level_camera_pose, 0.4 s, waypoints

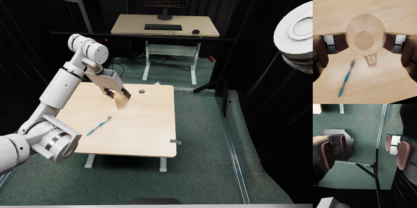R 503 346 193, -2 100 0, 100 2 -2, 101. L -227 676 656, 12 94 31, 94 -1 -34, 62. Base. Camera 802, 0 74 67, 100 -1 0
R626587298498600500600502498101 L443669414512594531594499466062 B500500500

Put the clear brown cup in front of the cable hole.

L467670427510594532597499475040
